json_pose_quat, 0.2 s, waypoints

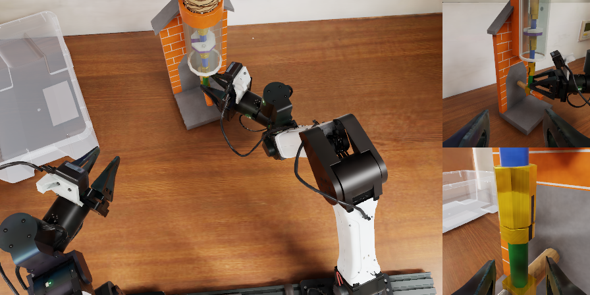R 493 20 130, 59 81 -2, 81 -59 0, 36. L 264 218 270, 86 -51 -3, -51 -86 0, 40. Camera 23 29 893, 37 -3 -93, -8 -100 0
{"right": {"position": [0.493, 0.020, 0.130], "rotation": [0.317, -0.639, -0.322, -0.623], "gripper": 0.036}, "left": {"position": [0.264, 0.218, 0.270], "rotation": [0.187, 0.692, -0.190, 0.671], "gripper": 0.040}}

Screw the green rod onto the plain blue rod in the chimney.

{"right": {"position": [0.491, 0.016, 0.147], "rotation": [0.308, -0.636, -0.307, -0.637], "gripper": 0.037}, "left": {"rotation": [0.188, 0.692, -0.190, 0.670]}}
